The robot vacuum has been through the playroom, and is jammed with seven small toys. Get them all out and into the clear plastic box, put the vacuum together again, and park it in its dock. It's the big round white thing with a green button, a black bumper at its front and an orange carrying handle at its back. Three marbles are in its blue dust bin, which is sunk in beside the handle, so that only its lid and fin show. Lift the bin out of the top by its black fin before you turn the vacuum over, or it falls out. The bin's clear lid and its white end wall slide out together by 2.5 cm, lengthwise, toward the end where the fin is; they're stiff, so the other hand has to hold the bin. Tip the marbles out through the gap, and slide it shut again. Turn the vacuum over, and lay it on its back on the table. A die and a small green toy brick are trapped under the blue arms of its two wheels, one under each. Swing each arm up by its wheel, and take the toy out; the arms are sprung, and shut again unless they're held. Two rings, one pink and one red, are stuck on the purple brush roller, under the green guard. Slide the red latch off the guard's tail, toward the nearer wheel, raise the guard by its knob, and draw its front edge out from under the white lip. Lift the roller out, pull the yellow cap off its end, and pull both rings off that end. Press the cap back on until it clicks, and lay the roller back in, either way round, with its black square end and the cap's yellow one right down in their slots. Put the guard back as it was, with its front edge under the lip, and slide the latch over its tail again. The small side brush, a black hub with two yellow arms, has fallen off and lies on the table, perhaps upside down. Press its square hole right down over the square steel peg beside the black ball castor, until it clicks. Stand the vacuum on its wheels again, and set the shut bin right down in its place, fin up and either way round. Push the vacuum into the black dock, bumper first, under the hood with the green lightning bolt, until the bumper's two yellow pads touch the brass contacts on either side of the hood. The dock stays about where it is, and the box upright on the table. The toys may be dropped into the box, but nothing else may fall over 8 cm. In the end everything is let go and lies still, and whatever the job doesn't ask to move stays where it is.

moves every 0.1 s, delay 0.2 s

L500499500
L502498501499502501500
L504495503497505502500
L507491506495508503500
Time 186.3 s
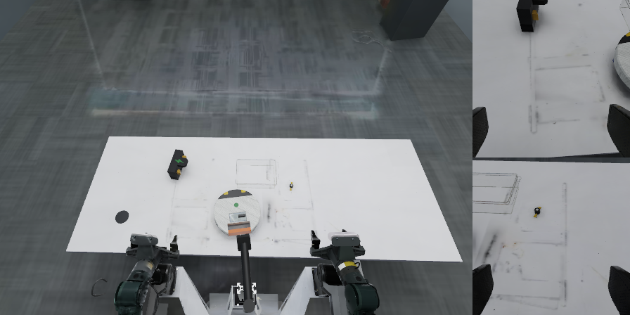C558 R570710307498556583600502501097 L429713307504563577600503492097

L510487509493511504500
L513484513492514505500
L516483516491516506500
L519483520490518506500
L523483524490520507500
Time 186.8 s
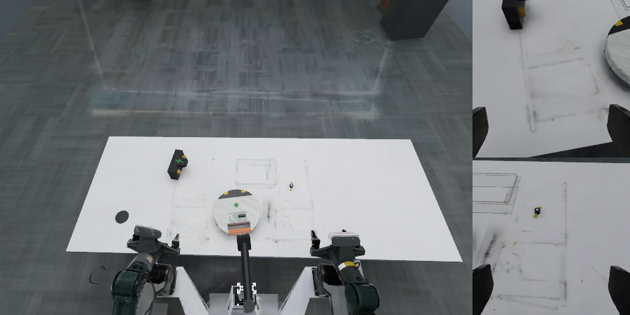C558 R570710307498556583600502501097 L432709310510571569597508478097

L528485528489522508500
L531488532489523509500
L535492534489525510500
L541497535490526510500
L547502535489526509500
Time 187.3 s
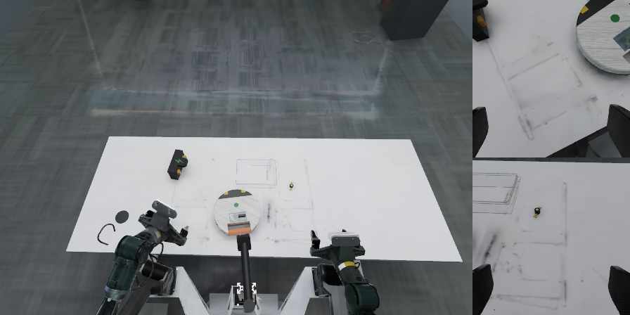C558 R570710307498556583600502501097 L443704320519584551585513449097

L552509533489526508500
L555515531489527509500
L558521527489527508500
L560526523490526508500
L560531518490525508500
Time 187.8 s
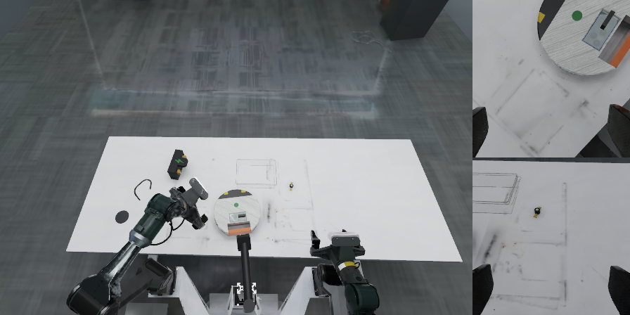C558 R570710307498556583600502501097 L463709333520594528558512419097

L558534513491524507500
L555536508492522507500
L550537503493520506500
L546535500493518505500
L539532498494516504500
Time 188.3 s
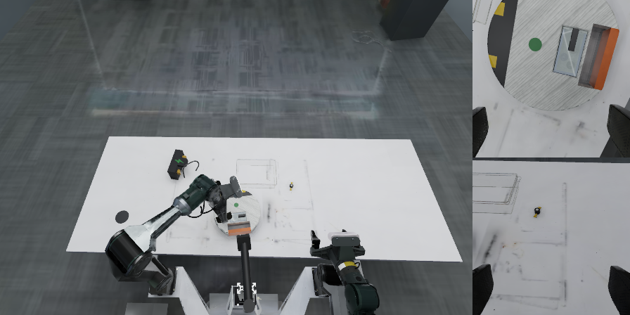C558 R570710307498556583600502501097 L485724337513599510528506404097

L533528497495513503500
L526522496496510502500
L518514497498507501500
L511506498499504500500
L507502498
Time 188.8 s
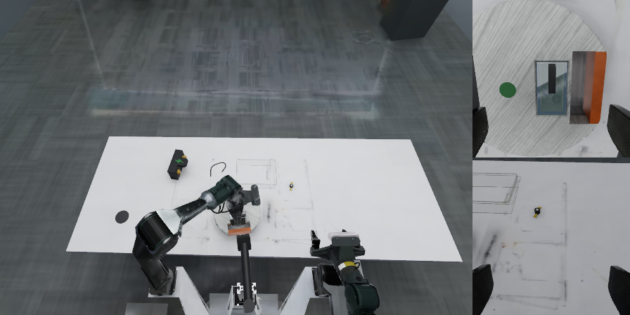C558 R570710307498556583600502501097 L496735336508600501511501401097

L505500499
L505500499
L505500499
L505501499
L503501499
L502501500
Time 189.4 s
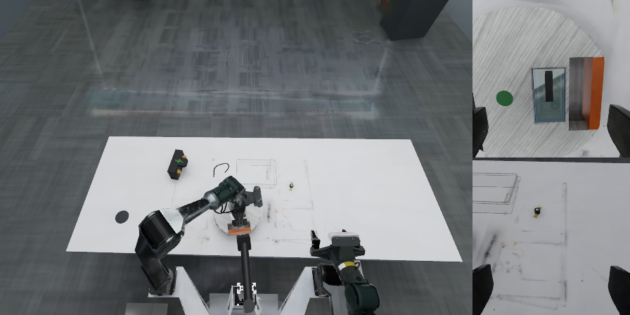C558 R570710307498556583600502501097 L497736336508600501510501400097

hold
hold
hold
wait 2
L501507500500499500470
L501514500499499500470
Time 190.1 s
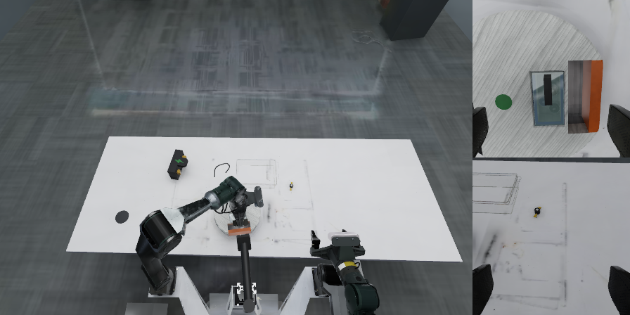C558 R570710307498556583600502501097 L498736336508600501509500400097

L502520500499498500460
L500523498499498501469
L499526498499498501478
L500528498499499501492
L499525498
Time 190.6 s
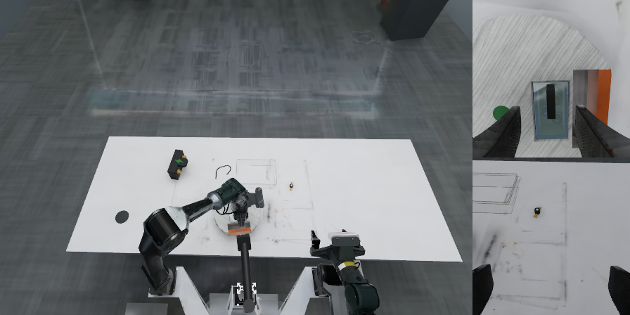C558 R570710307498556583600502501097 L499742336509600501510500400038

L499521497
L498513497
L497507497
L497504497
L496504497
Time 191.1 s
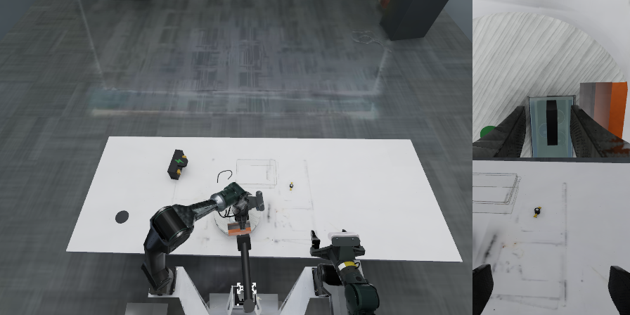C558 R570710307498556583600502501097 L500749337509600501510500401036

L496503497
L496503496
L497503497
L498502498
L499500499500500500465
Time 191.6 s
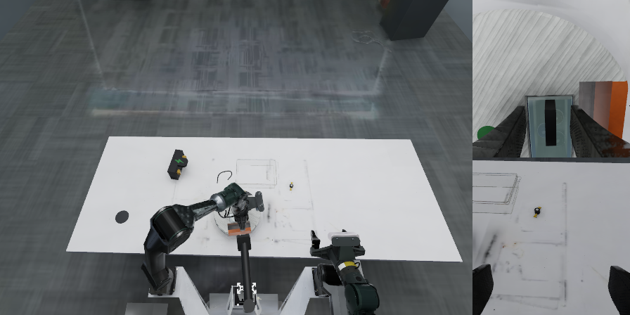C558 R570710307498556583600502501097 L499749336509600501510500401036

L500500500500500500465
L500499500500500500479
L500500500500500500494
L500500500500500500493
L500500500500500500493
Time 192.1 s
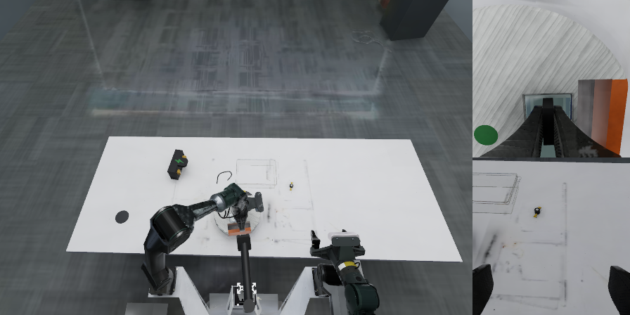C558 R570710307498556583600502501097 L499750336508600501510500401008

L500489500
L499479500
L499470500
L500463501
L500458502
L499454502
L502467506499491498493
L505481509497484496493
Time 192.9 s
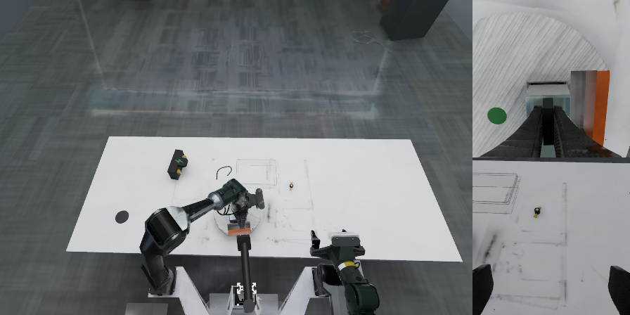C558 R570710307498556583600502501097 L499738335509600500510499401008

L508492512495478495493
L510497513494476494493
L510499514493476494493
L510499514493476494493
L510498515493476494493
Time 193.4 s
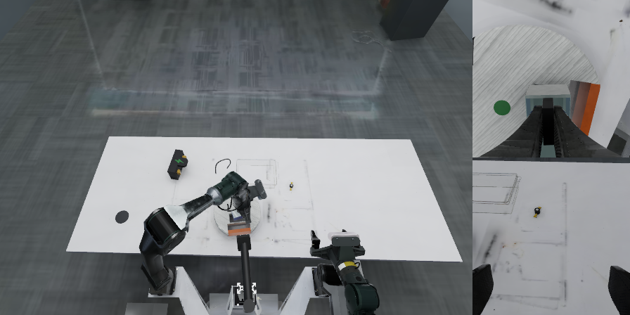C558 R570710307498556583600502501097 L502735338514599496534491406008

L510498516493476495493
L510498516493476495493
L509498517493476495493
L508498517492476494493
L508498517492476494493
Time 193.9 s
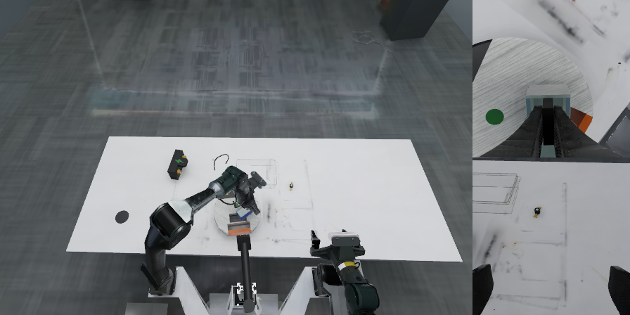C558 R570710307498556583600502501097 L506736342521597491561480424008

L509497518492476494493
L509497519492476494493
L509497520492476494493
L509497520492476494493
R501494513496500500500 L508496519493479495493
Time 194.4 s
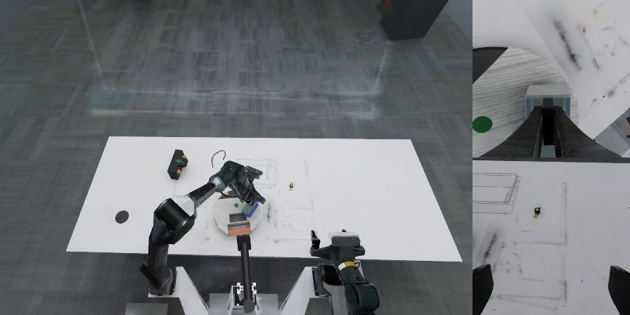C558 R570710307498556583600502501097 L509737347530595487581468450008

R501488527492500500500 L506495518495482495493
R502482538489501501500 L505495517495484496493
R501482533493501500500 L504495514497488496493
R501482535493500500500 L504496514497488496493
R500482537491499500500 L504496514496488496493
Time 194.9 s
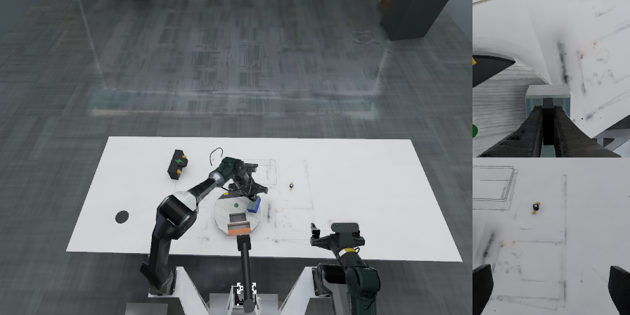C558 R571707315498566575600503499097 L512737351536592486588461474008

R499480542489498501500 L504495516495486496493
R500484533493500500500 L503495514497489497493
R495489533494494498500 L503495516495486496493
R488491535493487496500 L504495519493483495493
R483493537495480494494 L505495522491479494493
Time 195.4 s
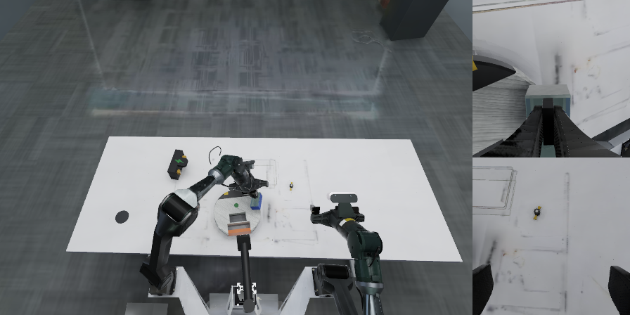C558 R571702328495575565600505502097 L513738354541590486590458491008

R478496535497477495494 L505495523490477494493
R475500532499475495494 L504495523490477494493
R474500532500474496500 L504494524490477494493
R474501533501474496495 L504494525490478494493
R474502533502474497500 L503494526490478494493
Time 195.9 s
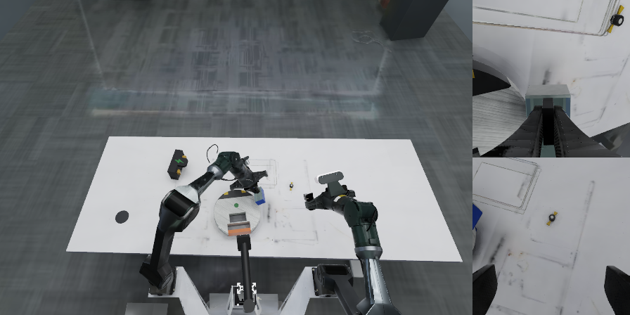C558 R564701341483581556595498531089 L515738361550586486586454524008

R473504533502474497494 L502494525490478493493
R473506534503474497500 L502493525489478493493
R472507534504475498495 L501493526489478493493
R472508534505475498500 L501493527489478493493
R471511535506475499495 L500493526488479493493
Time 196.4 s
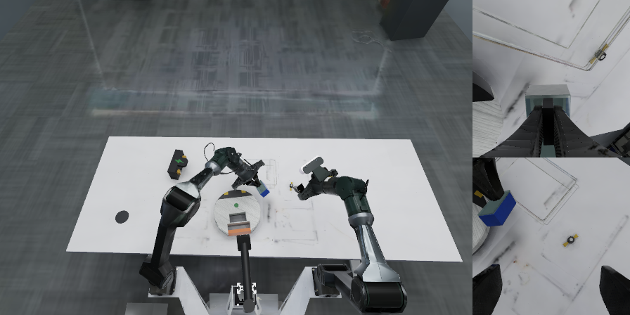C558 R554705354468583546578495562081 L517738368558580488571456555008

R471512535506475499500 L499492527488479493493
R471515535507475500494 L498492526488480492493
R471517534507476500500 L498492526488480492493
R479511524506483501500 L498492519492486494493
R480512523506484501500 L498492519493487495493
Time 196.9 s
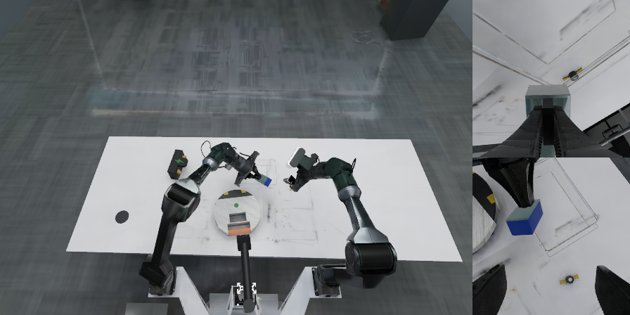C558 R544712367455581538552490585072 L517738377567574491549465579008

R480512522506485501500 L497492518493487495493
R480514523506485501500 L497492519493487495493
R482513519506487501492 L497492518494488495493
R485511516505489501492 L497492516496491495493
R487508513505492501500 L497492514497492496493
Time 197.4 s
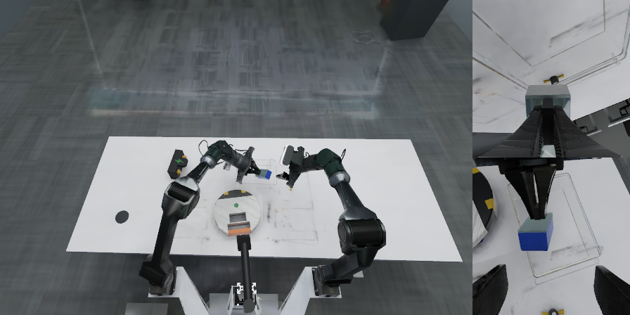C558 R538719375447579532534484593068 L517738382571570494534473590008

R489506511504493501500 L497492512498494497493
R490505510503495501500 L498492511498494497493
R491504509503495501500 L498492511499495497493
R492504508502496501500 L498493510499495497493
R492504508502496501500 L497493511499495497493
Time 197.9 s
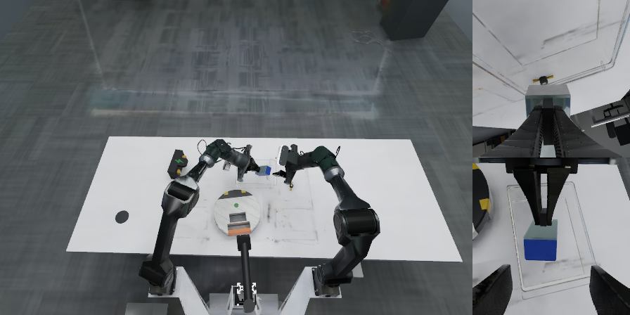C558 R535722378444577530525480595065 L517738384573568496526478594008

R492504508502496502500 L497493510499496498493
R494502506502497502500 L497493509500497498493
R495500504 L497493508
R496499503 L498493507
R497499503 L498493506
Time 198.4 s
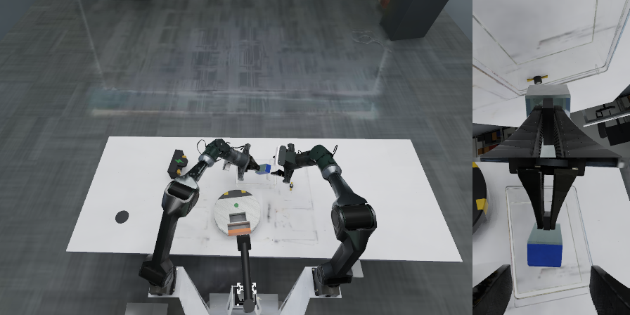C558 R533724380442576529520479596065 L517738385574567497523480595008

R497499503 L498493506
R497499503 L498494505
R498499502 L499495504
L500496502
hold
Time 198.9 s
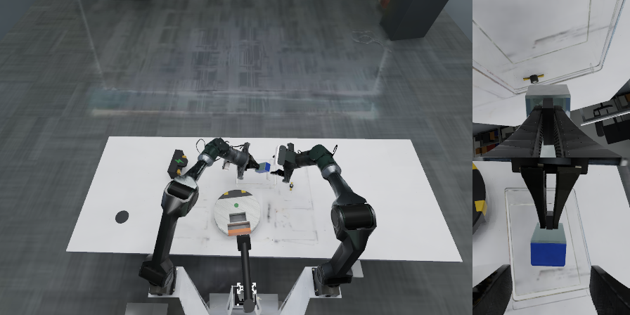C558 R533724381442576529520479596065 L516737387575566498521478595008

hold
hold
R493509503
R486518506500501500500
R480524509
R480525508501502500500
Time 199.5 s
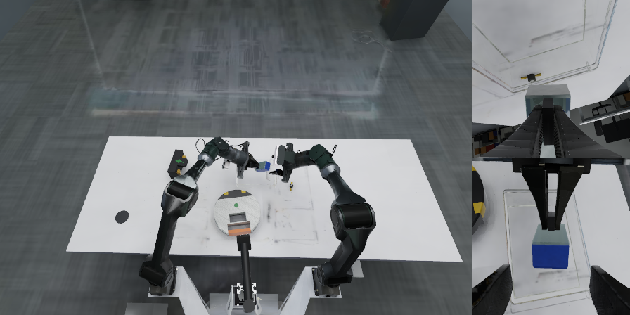C558 R531725382442575530520478595065 L516736387575566499521478595008

R486519505
R492514503
R494511502
R497508500
R498505499
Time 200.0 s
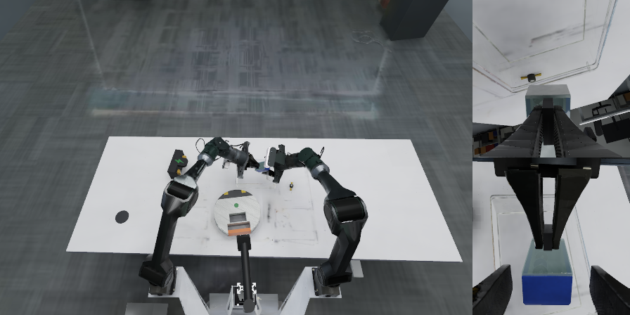C558 R525732385442575532522476595065 L516736387575566499521478595008

R500503498
R501502498
R501502498
R501502498
R501502498
R501502498
R501501499499500500460
R500500499500500500460
R500500500500500500460
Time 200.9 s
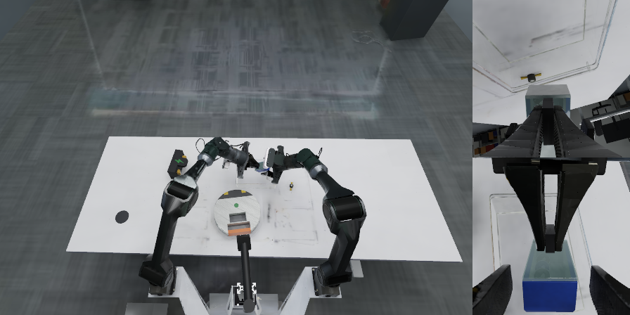C558 R524734385442575531522477595050 L516736387575566499521478595008

R500500500500500500465
R500500500500500500465
R500500500500500500465
L498503501
L496506502
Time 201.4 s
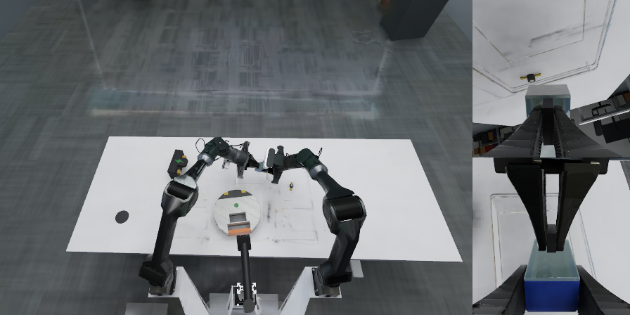C558 R524734385442575531522477595036 L516736387575566499521478595008

L494509503
L492511503
L490513504
L489514504
L490514504
L489515504
L489516504
L489515504
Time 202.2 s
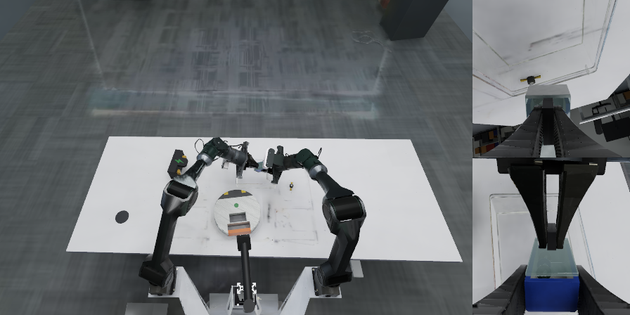C558 R524734385442575532522477595036 L515738388575566499521477595008

L490513503
L492511502
L493510502
L493510502
L493510502
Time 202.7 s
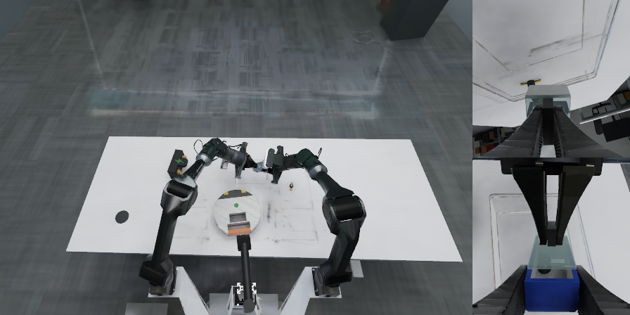C558 R524734385442575532522477595036 L514739389576566499521477595008

L494508501
L496506501
L498503500
L499502500
hold
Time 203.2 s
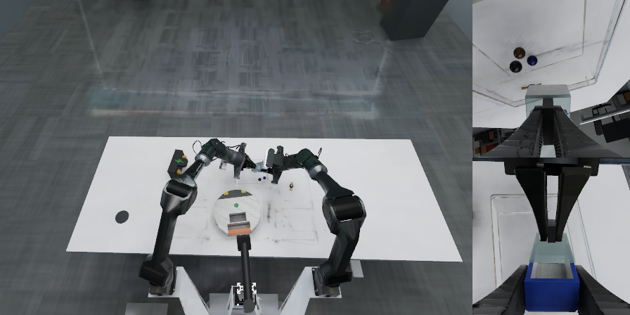C558 R524734385442575531522477595036 L513741389575566499521478595008

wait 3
L503497498
L506492496
L509489494
L511486493
L513483492
L514480491
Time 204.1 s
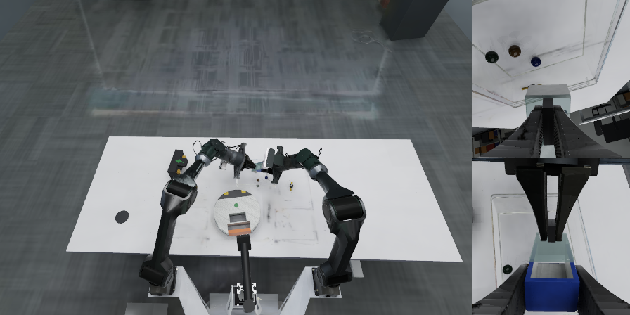C558 R524734385442575531522477595036 L513741389575566499521478595008

L516477491
L517476491
L515479492
L513482494
L511484495
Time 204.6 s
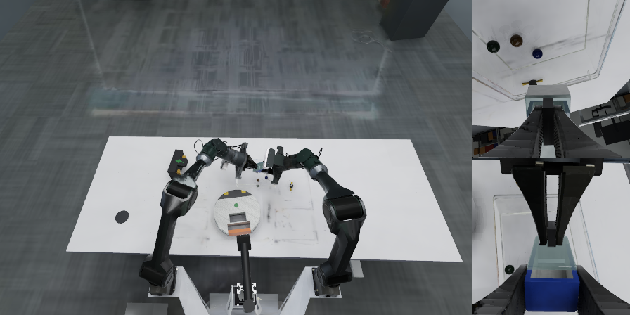C558 R524734384441575530521478595036 L515738388575567499521479596008

L510485495
L510485495
R501500502 L510486496
R501500502 L509488496
L506491498
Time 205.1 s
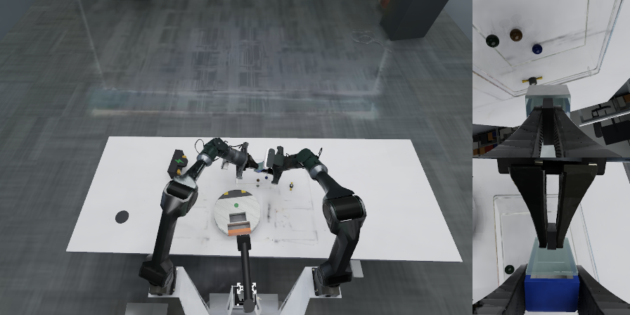C558 R524734384441575530521478595036 L516737387575567499520479596008

L502496500
L499500502
R501500501500500500523
R501500501500500500523
R500500500500500500520
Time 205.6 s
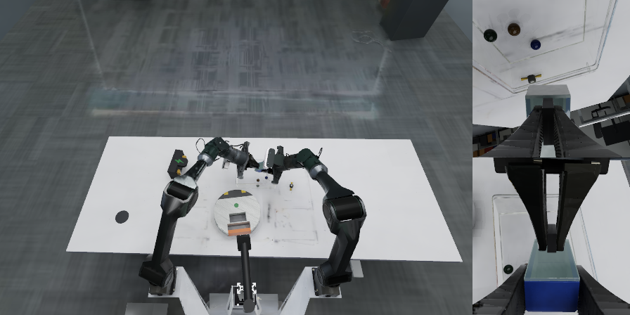C558 R524734385442575531521477595038 L516736387574567500520478595008

R498500497
R498501495
R498501496 L499501501
R498501497
R508490492 L499502500
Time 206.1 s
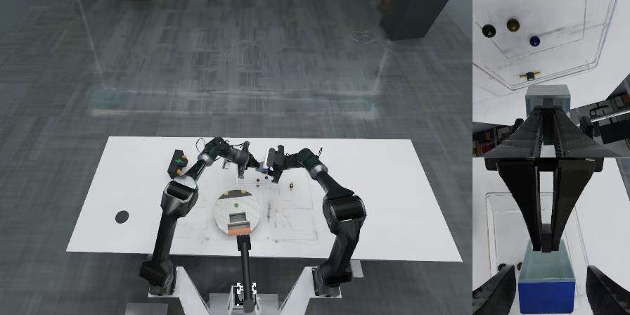C558 R524733386443575533522476594058 L517735387575566500520478596008

R517479487 L499503499
R516480489 L499503500
R520475488 L488495499503502504493
R523473487 L476487498506503508493
R507483480495498498500 L467490499509504511493
